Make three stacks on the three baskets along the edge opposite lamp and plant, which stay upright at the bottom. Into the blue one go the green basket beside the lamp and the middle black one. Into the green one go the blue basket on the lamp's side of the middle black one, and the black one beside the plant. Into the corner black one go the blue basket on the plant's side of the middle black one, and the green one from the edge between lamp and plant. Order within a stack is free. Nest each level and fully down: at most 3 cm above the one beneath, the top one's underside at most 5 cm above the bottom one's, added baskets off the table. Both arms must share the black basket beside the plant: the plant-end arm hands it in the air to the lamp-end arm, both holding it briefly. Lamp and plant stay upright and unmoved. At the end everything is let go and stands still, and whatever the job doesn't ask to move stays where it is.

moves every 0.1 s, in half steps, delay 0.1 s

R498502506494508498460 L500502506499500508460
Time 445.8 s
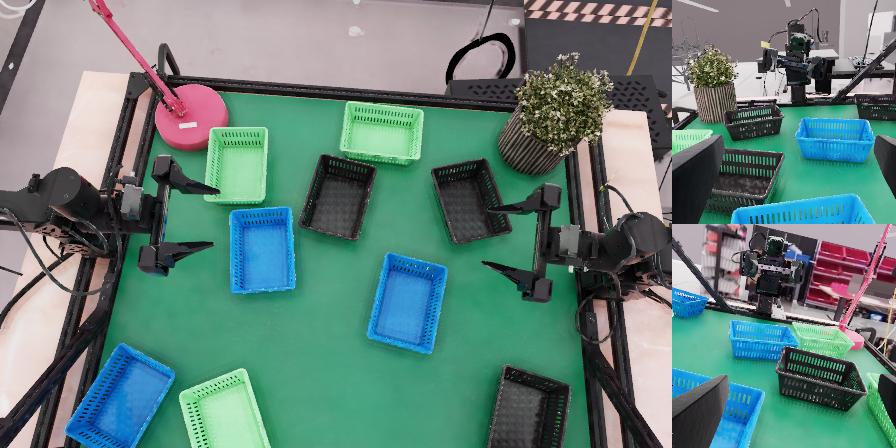C571 R559679307402505517516479596079 L456673313600498496496505400079

R497504514488516497460 L501506514497502518460
R494504525480524495465 L502506524496504528466
R492506533474530494485 L500508532496504534485
R491506537472532494495 L501508538497504536495
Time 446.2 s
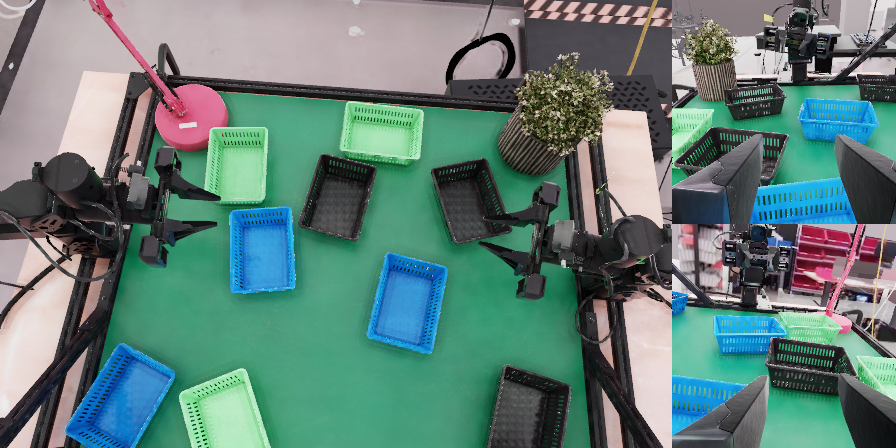C571 R558680311405511530529490595032 L456675318599516495495502400033

R491508541474532494500 L501510542497504536500
R489508543474532494500 L501508548497504536500
R489506545474532494500 L502510550497504536500
R489508547474532494500 L502510552497504536500
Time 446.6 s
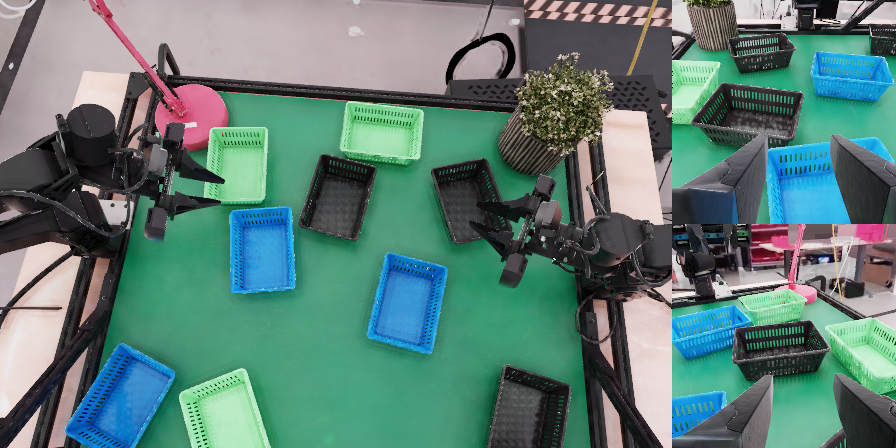C571 R555682320415523547550506586032 L456677327591541492492498400033

R489508547474532494500 L500512554495504536500
R487510549474534494500 L500512560495502536500
R487512549474532494500 L500514560495504536500
R488514551474532494500 L500516562497504536500
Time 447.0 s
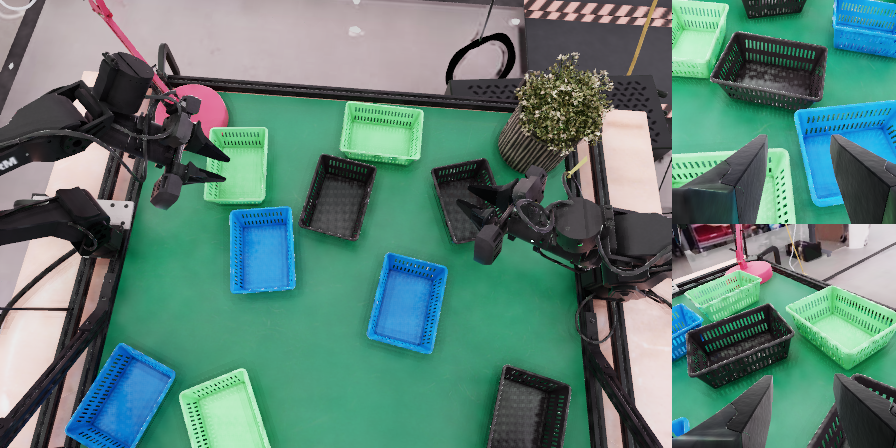C571 R553685329429538559569517571032 L457681339577563488492491401033

R488514551472532494500 L501516564497504536500
R488514551474532494500 L499516566497502536500
R488516551474532494500 L499518566495502538500
R488518553474532494500 L499518566497504538500
